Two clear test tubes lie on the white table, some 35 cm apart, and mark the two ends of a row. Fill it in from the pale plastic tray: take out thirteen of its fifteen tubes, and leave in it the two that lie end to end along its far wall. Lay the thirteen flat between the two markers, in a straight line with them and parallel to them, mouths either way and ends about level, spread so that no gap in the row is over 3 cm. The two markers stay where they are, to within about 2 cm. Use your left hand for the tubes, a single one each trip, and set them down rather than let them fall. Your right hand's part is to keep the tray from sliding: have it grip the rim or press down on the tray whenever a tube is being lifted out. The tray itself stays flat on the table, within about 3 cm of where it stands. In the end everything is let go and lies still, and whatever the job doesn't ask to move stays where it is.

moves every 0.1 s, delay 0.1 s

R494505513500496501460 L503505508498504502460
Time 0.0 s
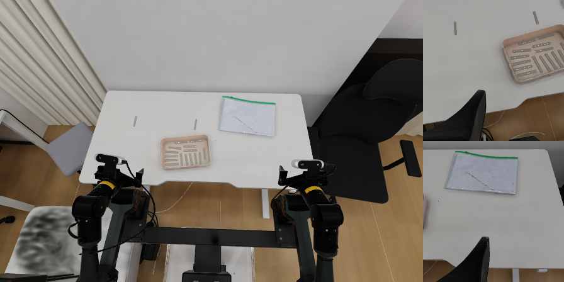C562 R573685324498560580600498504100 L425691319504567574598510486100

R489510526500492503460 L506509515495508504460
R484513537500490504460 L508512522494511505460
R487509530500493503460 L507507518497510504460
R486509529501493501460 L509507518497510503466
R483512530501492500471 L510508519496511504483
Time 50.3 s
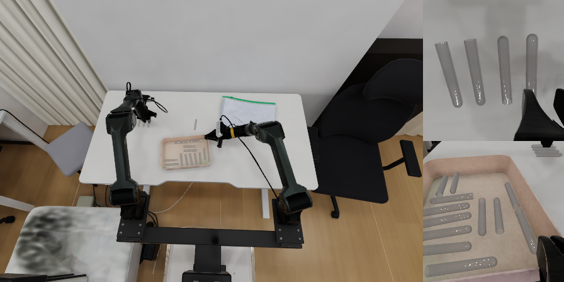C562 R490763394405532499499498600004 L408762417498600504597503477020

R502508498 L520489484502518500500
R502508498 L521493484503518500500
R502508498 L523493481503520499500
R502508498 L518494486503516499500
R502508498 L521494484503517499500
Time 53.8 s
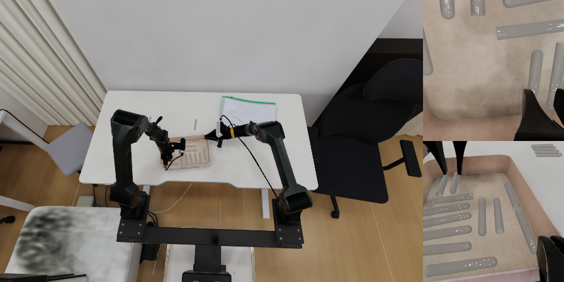C562 R490763394405532499499498600004 L442766367504600500503500400020

R502508498 L502502500
R502508498 L502502500
R502508498 L502501500
R502509498 L502501500
R502508498
R502508498
R502508498
R502508498
R502508498
R502508498
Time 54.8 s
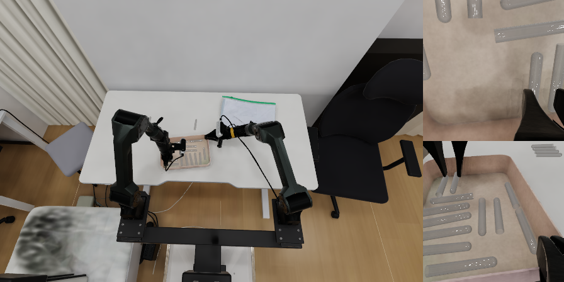C562 R490763394405532499499498600004 L442766367504600500502500400020

R502508498
R502508498
R502508498 L501503501
R502508498 L501507501
R502508498 L501510502501500499500
R502508498 L501512502
R502508498 L501511503502499499500
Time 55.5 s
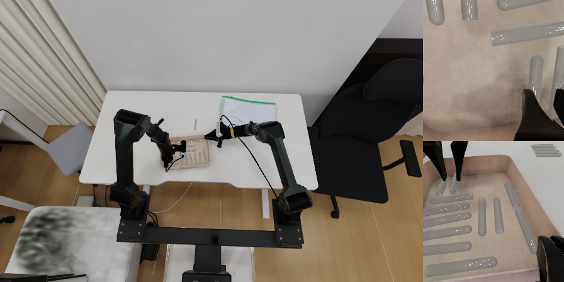C562 R490763394405532499499498600004 L443769366504600500501500400020

R502508498 L500511503
R502508498 L499506503
R502508498 L499503502
R502508498 L499501503501499500488
R502509498 L499501503501499500488
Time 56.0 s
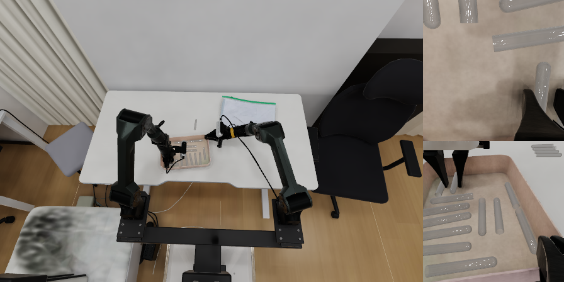C562 R490763394405532499499498600004 L443772366505600501501501400013

R502508498 L499501501500499500495
R502508498
R502508498
R502508498
R502508498 L499489501
R502508498 L499478501
R502508498 L497465505501491500490
R502508498 L494458505499484500490
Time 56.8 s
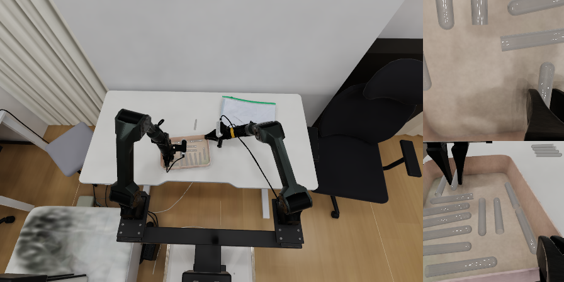C562 R490763394405532499499498600004 L444767368506600504504504400011

R502508498 L487465513498478500504
R502508498 L481473521498477501500
R502508498 L477483531499476501490
R502508498 L475490536499476501490
R502508498 L474494537499476500504
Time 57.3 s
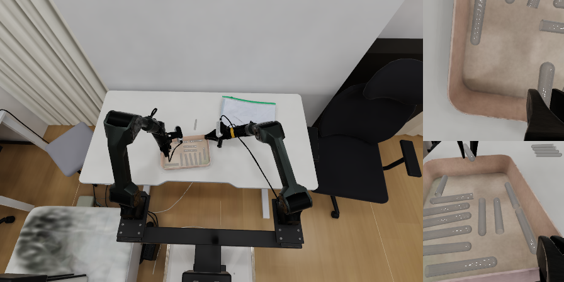C562 R490763394405532499499498600004 L438757378504600505535503406011

R502508498 L474498535498476500500
R502508498 L474498534498476500490
R502509498 L475498534498476501490
R502508498 L475498534498476501504
R502508498 L474498534498476501500
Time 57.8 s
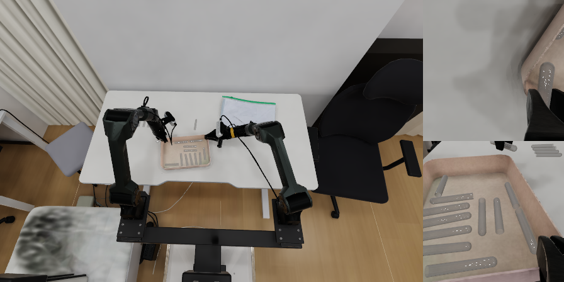C562 R490763394405532499499498600004 L430758393502600506564503423011

R502508498 L473498534498476501490
R502508498 L473497534499476500490
R502508498 L474497534499476500504
R502508498 L474497534498476500500
R502508498 L474498535498475501490
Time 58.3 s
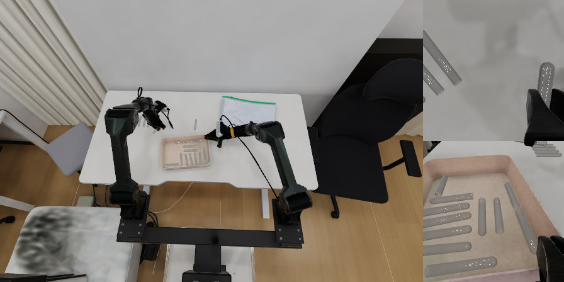C562 R490763394405532499499498600004 L422759408500600506586503448011

R502508498 L474498534498475501490
R502508498 L474504532498475501504
R502508498 L475508528498477501500
R502509498 L481507518498483501490
R502508498 L485511510498486501490
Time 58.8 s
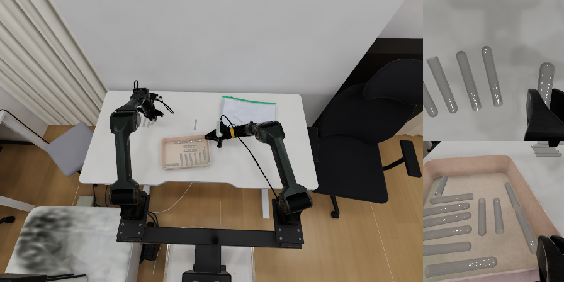C562 R490763394405532499499498600004 L416763422498600505597503478011

R502508498 L488512508499488501504
R502508498 L489512507499489501500
R502508498 L489509505499491501490
R502508498 L491507503499494501490
R502508498 L492504501500496501504
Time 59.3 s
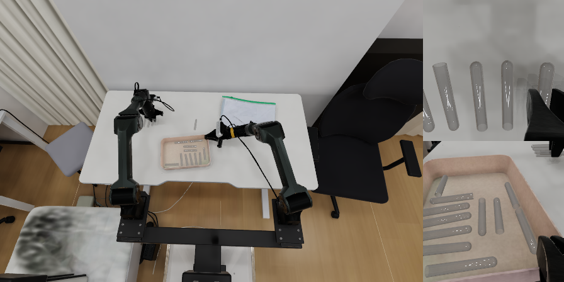C562 R490763394405532499499498600004 L414770425497600503599503490011

R502508498 L493503501
R502508498 L493503501500498501490
R502508498 L493502501
R502508498 L495500500501499501504
R502508498 L497500498
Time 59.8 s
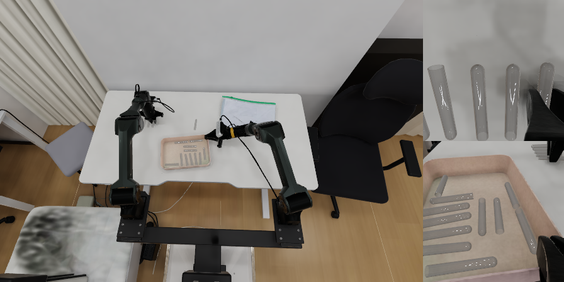C562 R490763394405532499499498600004 L414772424497600502600503491011

R502508498 L497500498500499501490
R502508498 L497499498
R502508498 L496499498500499501504
R502508498 L496499498
R502508498 L496499498499499501490
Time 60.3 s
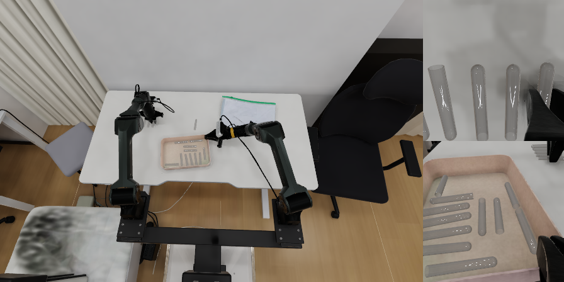C562 R490763394405532499499498600004 L414772424497600503600503491011

R502508498 L496499498
R502508498 L496499498499499501504
R502508498 L496499498
R502508498 L496499499499499501490
R502508498 L496499498
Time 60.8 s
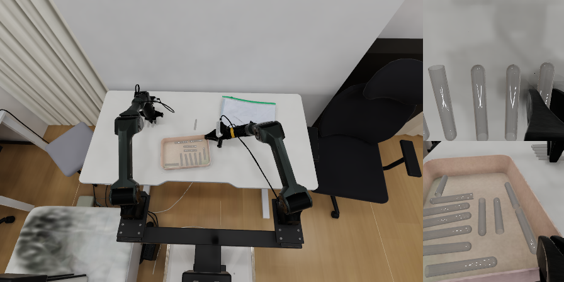C562 R490763394405532499499498600004 L414772425497600504600503491011

R502508498 L495499498499499501504
R502508498 L495499498
R502508498 L496499498499499501490
R502508498 L496499498
R502508498 L496499498499499501504
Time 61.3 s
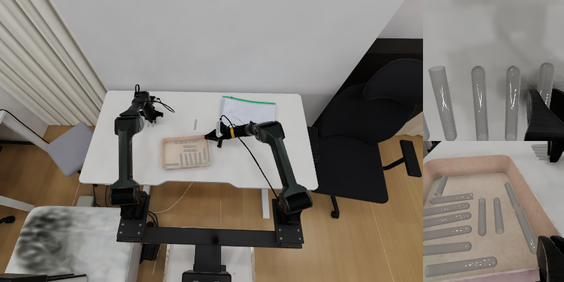C562 R490763394405532499499498600004 L414773425497600504600503491011

R502508498 L495499498
R502508498 L495499498499499501490
R502508498 L496499498
R502508498 L496499497499499501504
R502508498 L496499498
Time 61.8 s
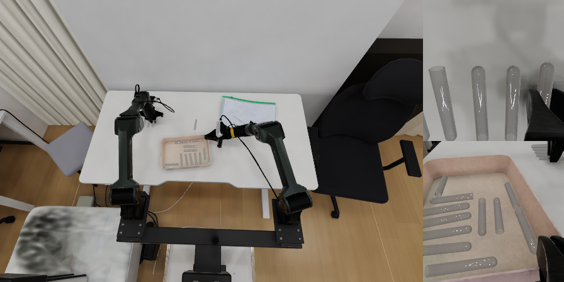C562 R490763394405532499499498600004 L414773425497600504600503492011

R502508498 L495499498499499501490
R502508498 L495499497
R502508498 L496499497499499501504
R502508498 L496499497
R502508498 L496499497499499501490
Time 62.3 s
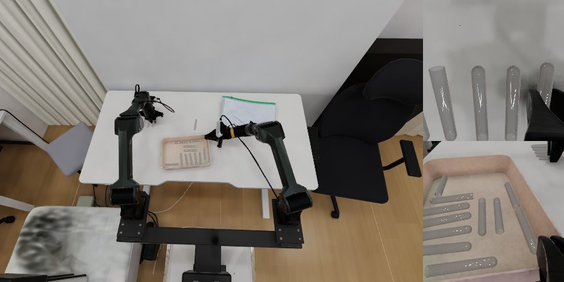C562 R490763394405532499499498600004 L414773425497600504600503492011

R502508498 L494499497
R502508498 L492499497499499501504
R502508498 L493499497
R502508498 L494499497499500501490
R502508498 L494499497499500501514
